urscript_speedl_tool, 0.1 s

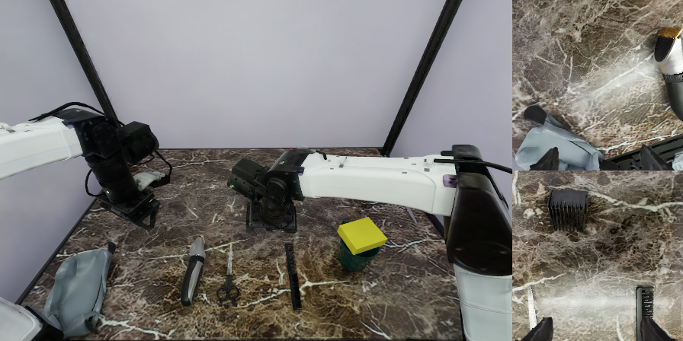R 29 487 353, -5 94 33, 100 6 -3, 67. L -280 430 328, -1 100 -1, 89 0 -45, 63. Camera 581, -1 65 76, 100 1 0

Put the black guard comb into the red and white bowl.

speedl(in_tool([0.096, -0.068, 0.031, 0.02, 0.06, 0.00]), a=5) # right
rq_move(44) # right
speedl(in_tool([0.000, 0.000, 0.000, 0.00, 0.00, 0.00]), a=5) # left
rq_move(75) # left
